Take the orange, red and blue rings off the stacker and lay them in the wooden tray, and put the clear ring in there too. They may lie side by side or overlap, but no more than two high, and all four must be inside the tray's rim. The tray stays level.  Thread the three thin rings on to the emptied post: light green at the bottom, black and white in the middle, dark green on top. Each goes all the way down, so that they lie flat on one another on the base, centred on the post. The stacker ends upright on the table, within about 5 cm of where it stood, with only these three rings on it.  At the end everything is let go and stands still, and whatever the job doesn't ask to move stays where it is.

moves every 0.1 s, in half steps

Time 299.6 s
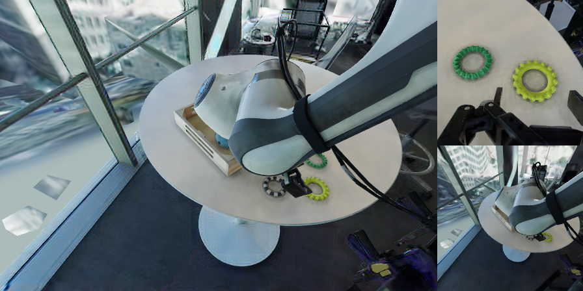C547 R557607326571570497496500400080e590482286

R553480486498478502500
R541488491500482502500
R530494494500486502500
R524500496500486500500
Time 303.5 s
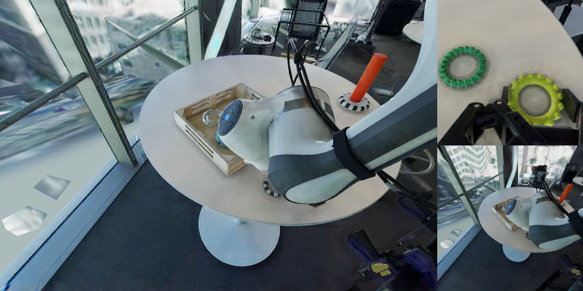C547 R566615325570571505508499400066e592479285

R499518508502506500480
R499516508502506500480
R500492504502506500480
R500468502
R518436527
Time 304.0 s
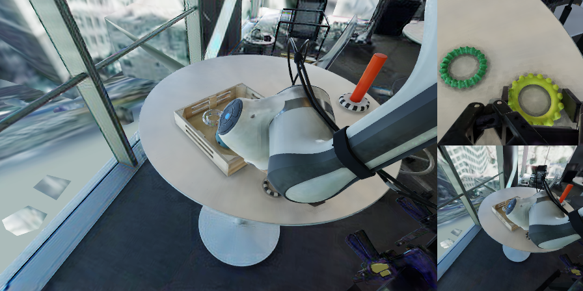C547 R566614326570571505508500400066e593478285

R538406550
R559386574500504502490
R576378587
R584378588
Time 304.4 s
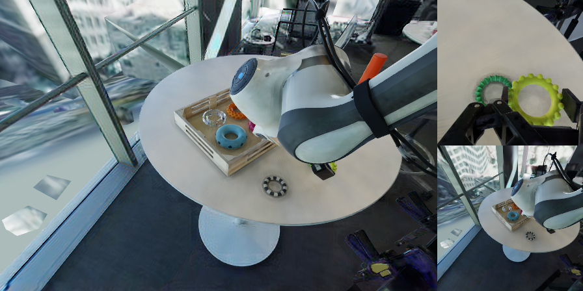C547 R571601338569572505506501400066e599472285

R588382586496500502490
R584386580
R582388579
R580390579496500500490
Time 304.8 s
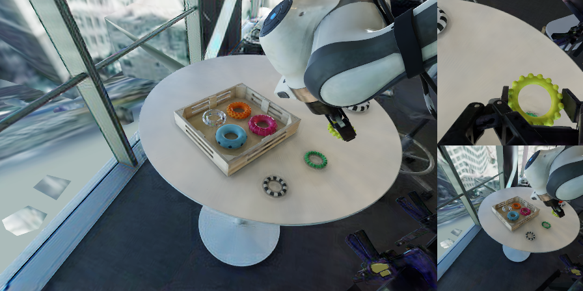C547 R583585353568573505506501400066e609464285

R578390579496500502490
R578392583
R576390585
R568406580498500500490
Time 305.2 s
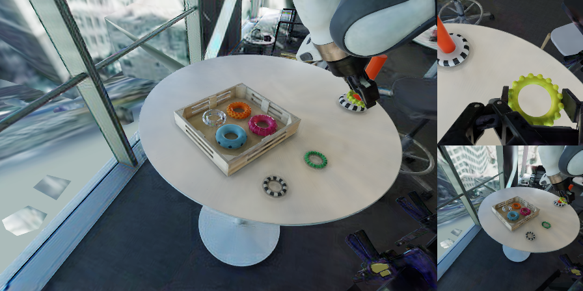C547 R595571367567575505506501400066e616460284

R559424572
R553438567496500500490
R535456546
R537464548
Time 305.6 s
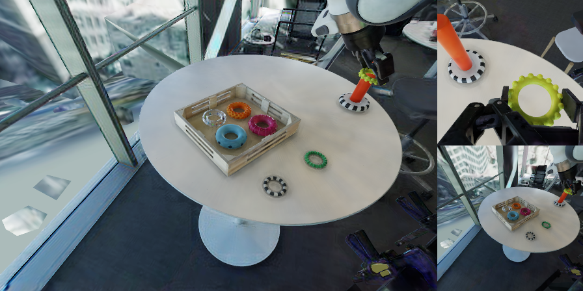C547 R603563377565576505506501400066e620459285

R542468555496500500490
R549468567
R538476556
R538486563
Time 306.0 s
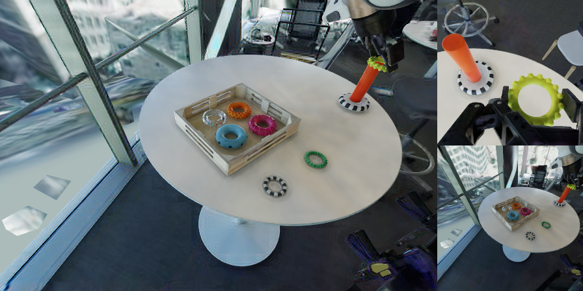C547 R610558384565576504505501400066e622459287

R539496571
R544500581498498500490
R535504570
R537504574
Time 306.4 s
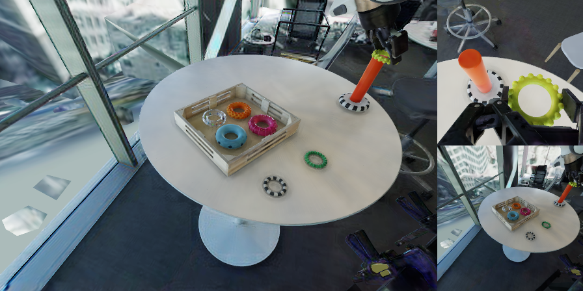C547 R617558393565576504506500400066e623461291

R539504577
R544504587498500502490
R533504572
R533508572
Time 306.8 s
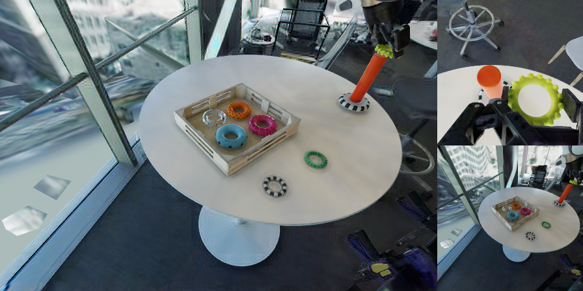C547 R624558402564576504505501400066e623464295

R529510568
R527512566
R524512560
R520512553
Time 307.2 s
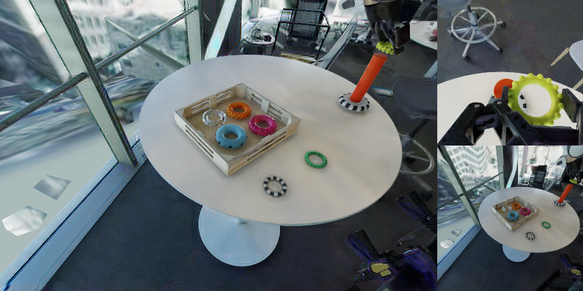C547 R630559410564576504506500400066e624468300

R513512545498500504490
R509510539
R506510534
R504510530
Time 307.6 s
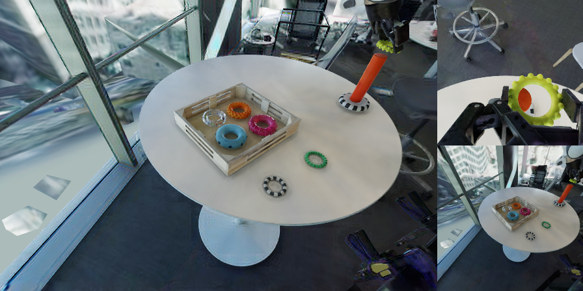C547 R632559414564576504506501400066e624470303

R502510528
R502512526
R502512526
R499510520
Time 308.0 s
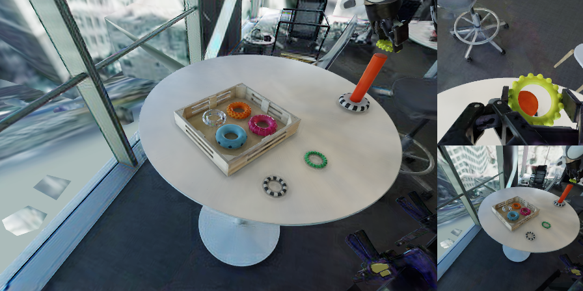C547 R634560417565576504506501400066e624471304

R497510516
R493508513
R493508511
R493506509
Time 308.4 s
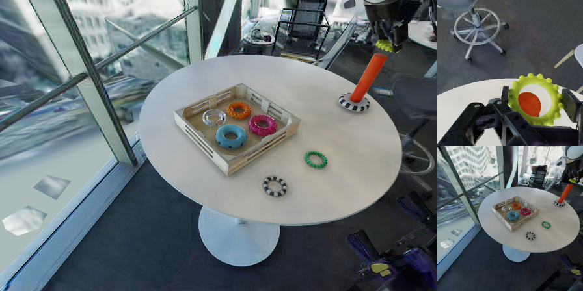C547 R634560417564576504506501400066e624472305

R493506509
R494506506
R496506504
R498504502
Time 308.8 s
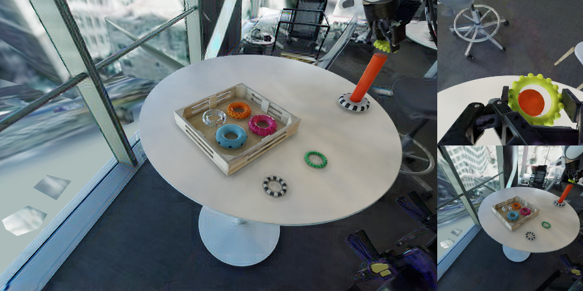C547 R633561418563578504506500400066e624473306

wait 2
R500498496
R502496496
R502498494
R502498494
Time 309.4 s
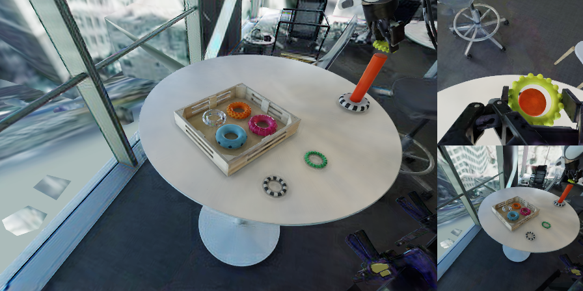C547 R633561419563578504506500400066e624474306

R502498496
R500498496
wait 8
R504510500
R506522502
R506534502
R506544502
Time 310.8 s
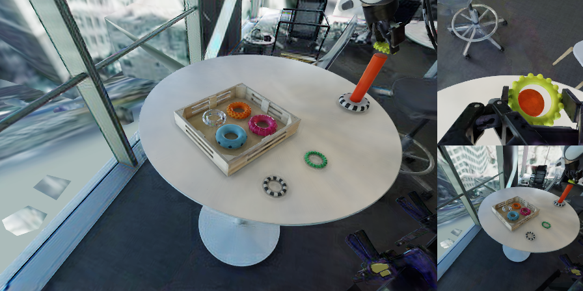C547 R634563418563577503505499400066e623474306

R504552504
R503554508502498500490
R501564512505500490490
R501572516507500481490
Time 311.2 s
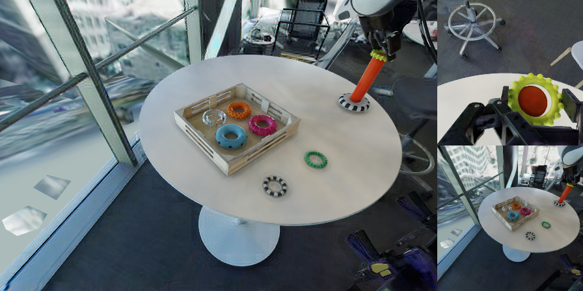C547 R634569417564577501506497400066e622476308

R497588518507500481490
R496600524509498481490
R500578528509498487490
R502578530509498489490
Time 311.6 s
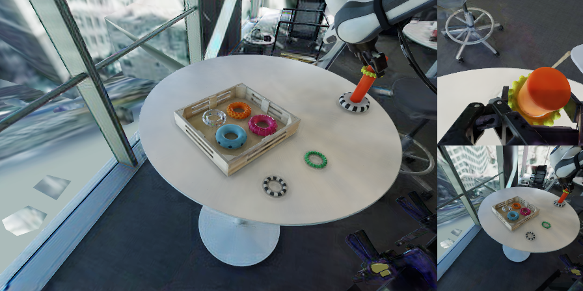C547 R633582416569573501505496400066e619483311

R504580528510498493490
R504574528510498495490
R504584524510498495490
R502592524510498495490
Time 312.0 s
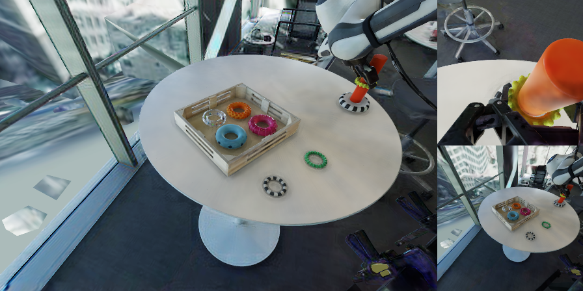C547 R632593416569572501506496400066e618488314

R502580524510500495490
R504572524510500495490
R504564524510498495490
R504558524508498495490
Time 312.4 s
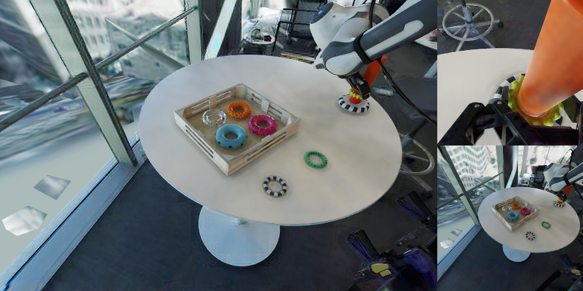C547 R632603416570572501505496400066e616494317

R504556524508498495490
R506540526510498497490
R506528526510498497490
R506516524510498497516
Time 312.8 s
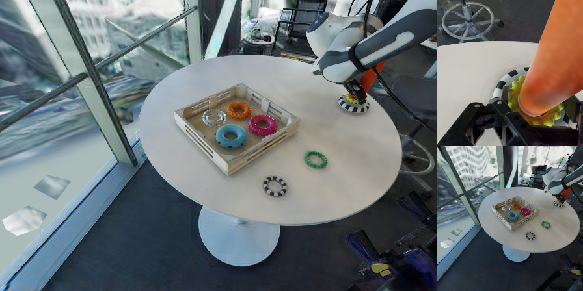C547 R632607417570572501505496400066e616497318

R506510522508498497516
R483502515508498497516
R462496507508498497507
R437488494506498498500
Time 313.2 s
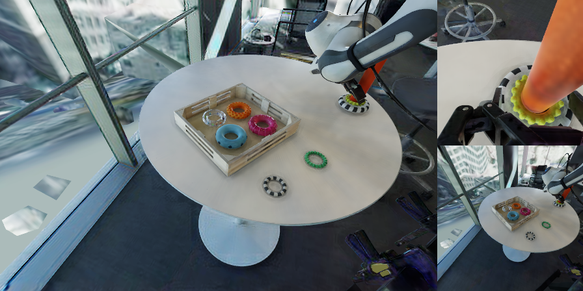C547 R629607418570572503506498400082e615497318

R421482483506498498500
R423480459
R430480439
R440480422
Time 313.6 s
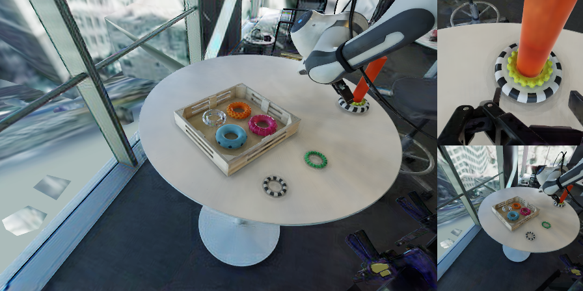C547 R617605414570571505508500400081e610496315

R465482432
R465480430500500498500
R459478429
R455478427
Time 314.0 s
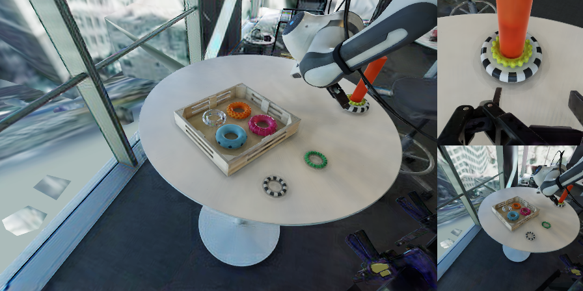C547 R609603406570571506508499400081e608492311

R448478419
R446480416500498498500
R446480410
R465484430
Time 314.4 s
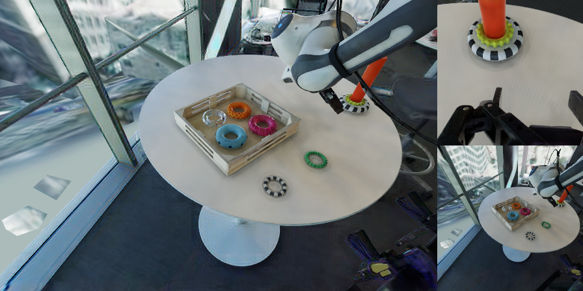C547 R599602397570571507510499401081e605488307

R467484428
R465486426502502500500
R456486417
R467488430
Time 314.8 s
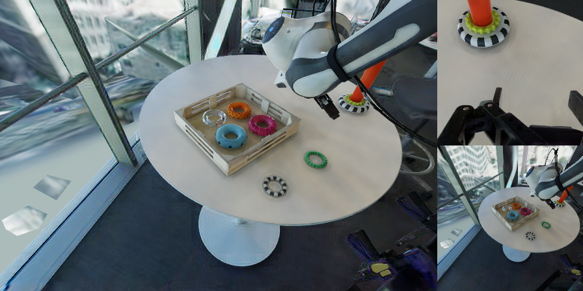C547 R592601389571570508511500401081e603485303

R463488426500500500500
R459490423
R452490415
R467490430
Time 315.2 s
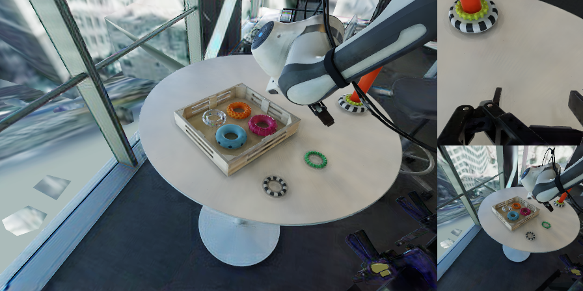C547 R584600380570570509513499401081e600483299

R465490428500502500500
R461492427
R454492417500502502500
R467492434
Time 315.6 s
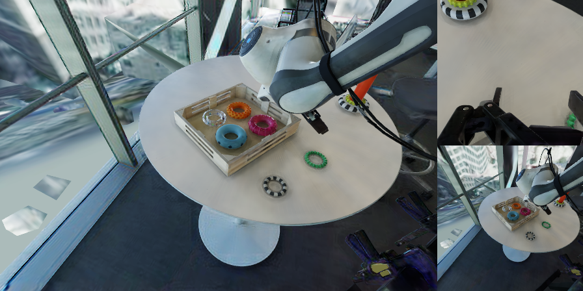C547 R577601372570571510514499401081e598482296

R465490430
R463492426500502500500
R454492419
R467492434
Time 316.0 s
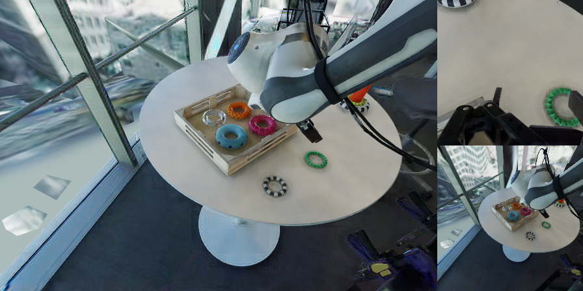C547 R569601363570571510515499401081e596482293

R463494432502502500495
R461496431502502500495
R453498423
R468496438
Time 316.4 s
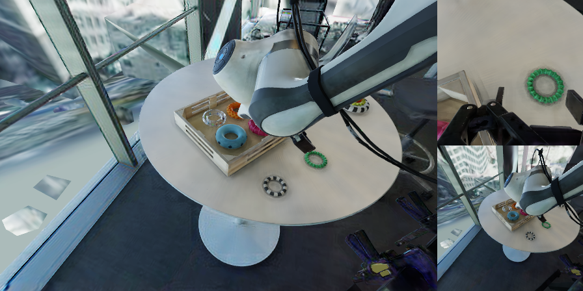C547 R562601354570571511516500401076e593482290

R464498436500502498500
R459502435
R449504429500502500500
R460504447
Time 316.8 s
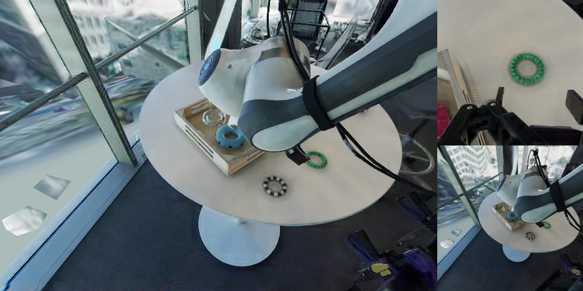C547 R555601345569571512518499402076e591482287

R456508445
R452514441502502498500
R443520432
R456518447
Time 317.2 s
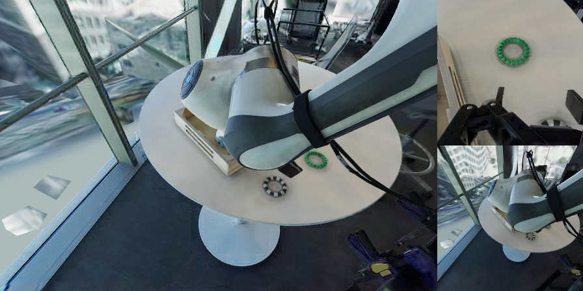C547 R548602337569571513519500402076e588483284

R456518449
R459516455
R461514457
R463514458500504498500
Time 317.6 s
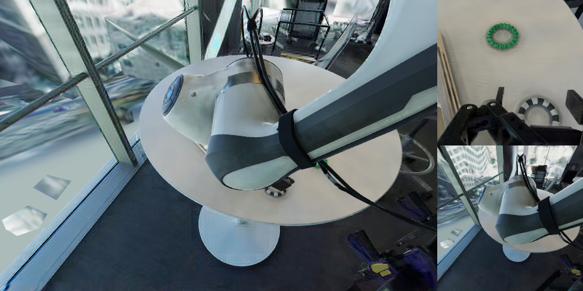C547 R542603330569571514520500402076e585486282

R467514462
R478512473
R487516481
R491520487
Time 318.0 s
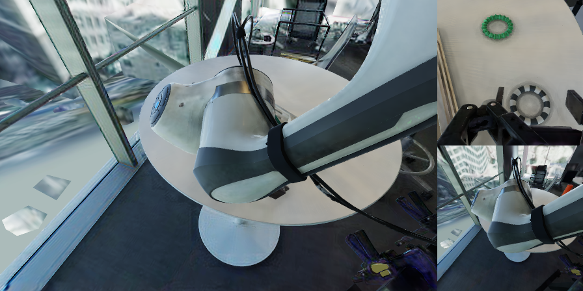C547 R538605327569571514521500402076e583488281

R493524488
R495524488
R493526488
R493526486
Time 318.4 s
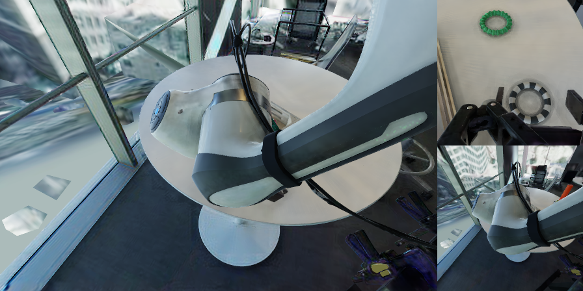C547 R538607326569571514520499402076e582490281

R491522489
R493516488
R493510490
R495508492
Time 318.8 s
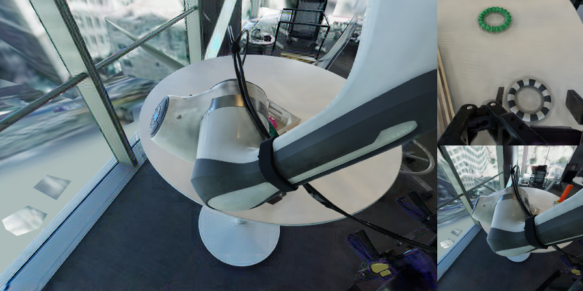C547 R538609326570570514520499402076e581491281

R495506492
R495506492
R497506492
R498504494
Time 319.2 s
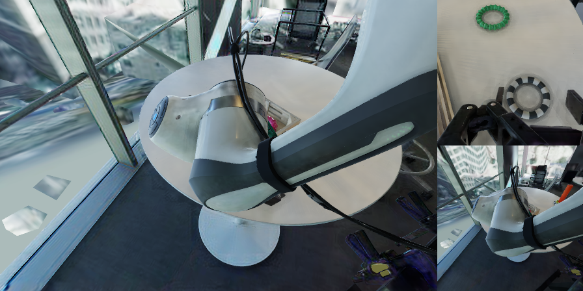C547 R537610325569571513519500402076e581492281

R500502496
hold
hold
hold
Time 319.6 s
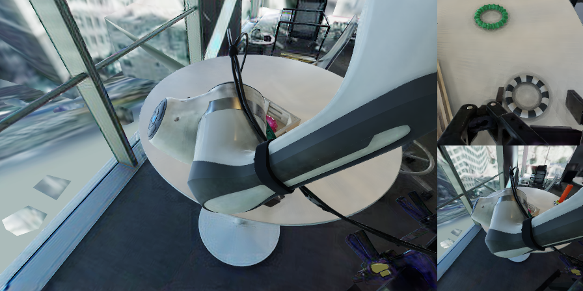C547 R537610325570570513518500402076e581492281

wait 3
R507506508
R513512515
R515520519
R517526521
R511530519
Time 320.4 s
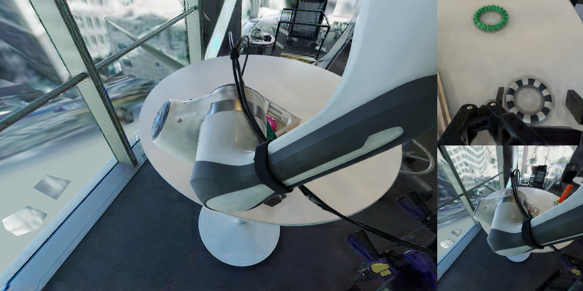C547 R539611326571570512517499401076e581493282

R505532518
R501526516500496504495
R497520516500496504495
R497514516502496504492
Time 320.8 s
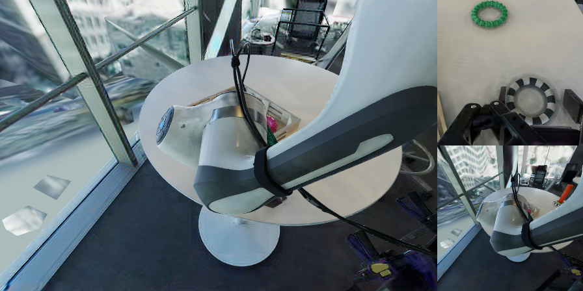C547 R540614326571569511517499401071e580495283

R497512516502496504500
R497512516502496504495
R497512518
R497512518502496504495
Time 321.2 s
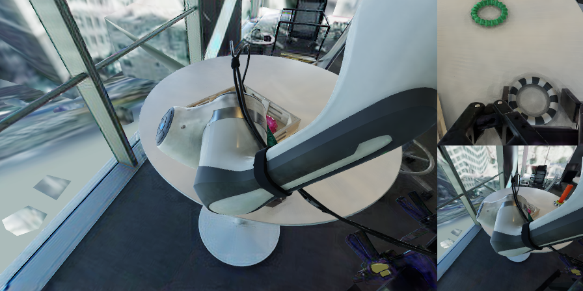C547 R540615326571570511517499401065e580495283

R497512518
R497514516502496504488
R497516516502496504491
R499516514502496504480
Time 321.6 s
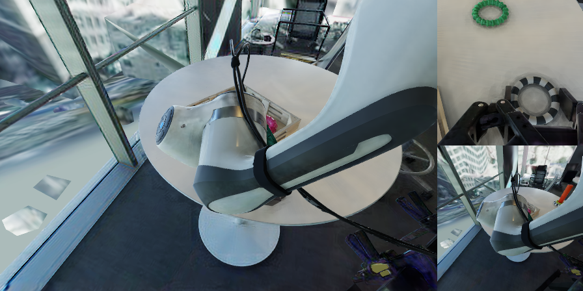C547 R539615326571570511517499401060e580495283

R499514514502496504480
R501490512502496504480
R503466508
R526436532500496504490
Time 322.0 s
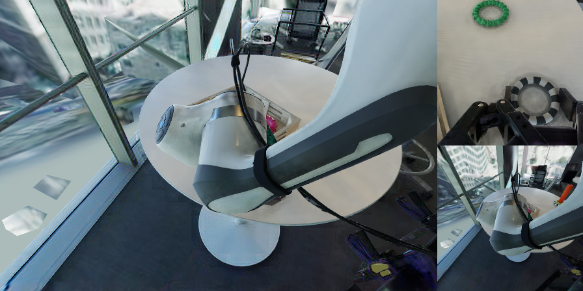C547 R539614326570570512517499401060e581494283

R552410555500496506490
R584394578498496506490
R605390591498494506490
R615394596498492506490
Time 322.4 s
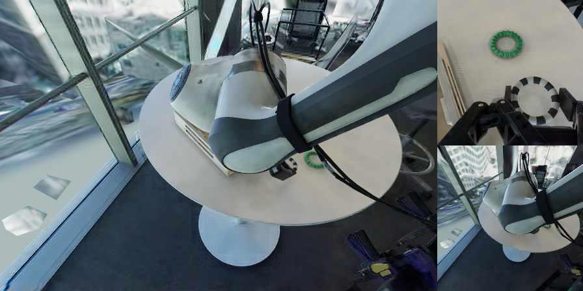C547 R547600337569571510514500401060e588484285

R617400594499490508490
R614406588499490508490
R612408586499488508490
R610408585499488508490
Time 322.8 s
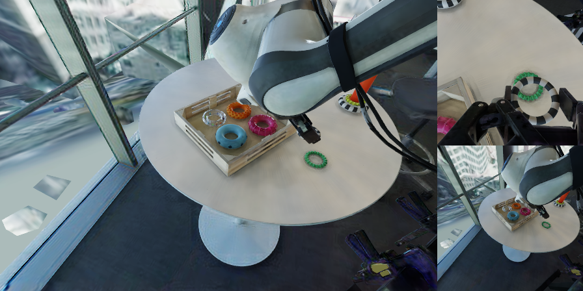C547 R562587352568573509513499401060e599473286

R608408585499488508490
R608410585501488508490
R606410587501488508490
R596424578501488508490
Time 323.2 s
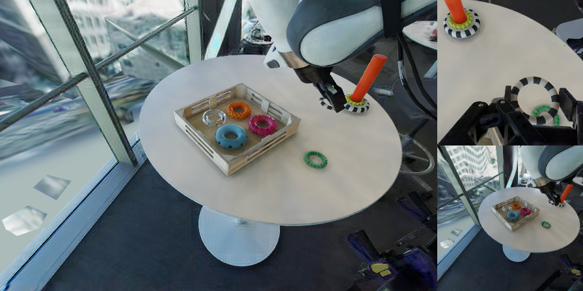C547 R576573365565575508513499401060e608466286

R585436568501488508490
R578446561500488506490
R557464542500488504490
R557470546500488504490
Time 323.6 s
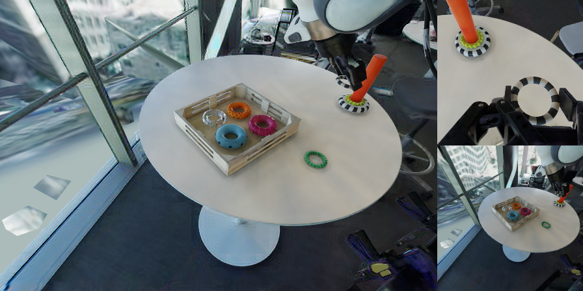C547 R586565374563577508513499401060e614462286

R562474552500488504490
R573472563500488504490
R562476552500488504490
R564480556500488504490
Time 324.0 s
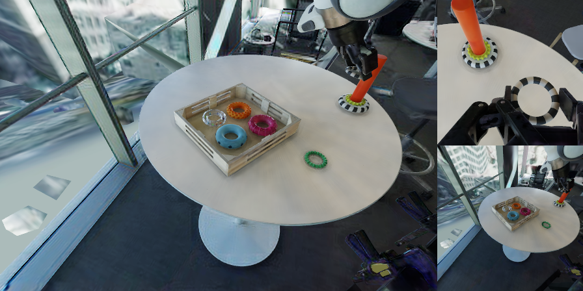C547 R594563381562578508514499401060e617461287

R564484560500488504490
R569486567502488504490
R556488558502488502490
R558488562502490502490
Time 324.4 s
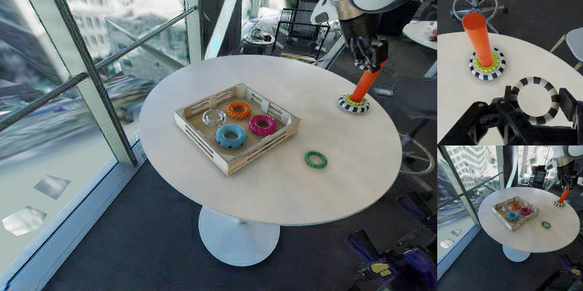C547 R603562388561579508514499401060e620461289

R561492566500490502490
R567494576500488502490
R555498566500488502490
R557502570500490502490
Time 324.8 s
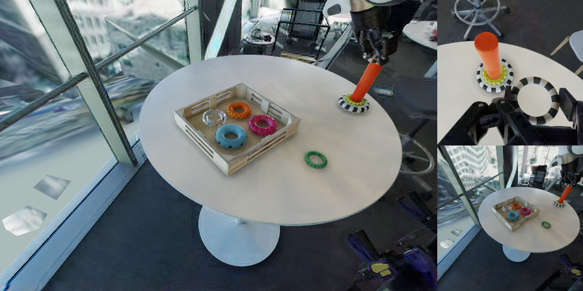C547 R612560396559580508514499401060e622462291

R559502574500490502490
R566502582500490502490
R553504569500490500490
R553504569500490502490
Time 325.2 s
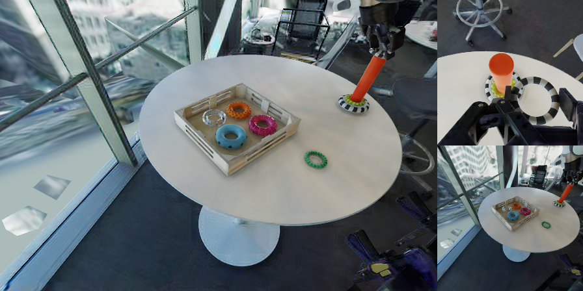C547 R620560404558581508514499401060e624463295

R549504565500490502490
R547502565500490502490
R544502559500490502490
R536504554500490502490
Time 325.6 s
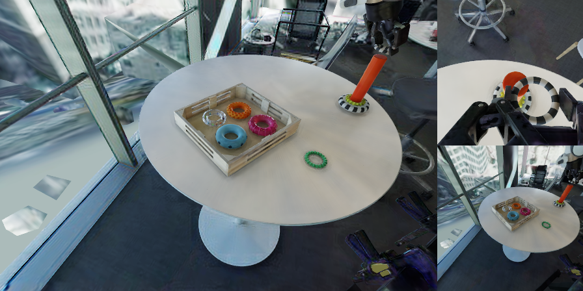C547 R627560411558581508515500401060e625465298

R529504546500492502490
R523504539500492502490
R518504535500492502490
R516504533500492502490
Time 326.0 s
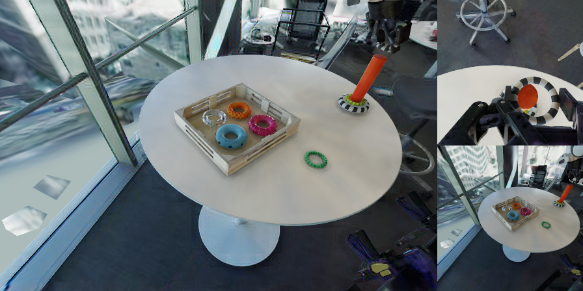C547 R630560415558581509515500401060e626467300

R516504531498492502490
R518504531498492504490
R518504529498492504490
R514504523500492504490
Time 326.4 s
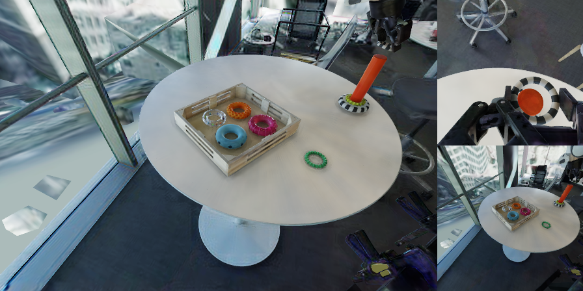C547 R632560417558581509515500401060e626468301

R509504519500492502490
R505504516500492502490
R503504516498492502490
R503504516500492502490
R503504514500492502490
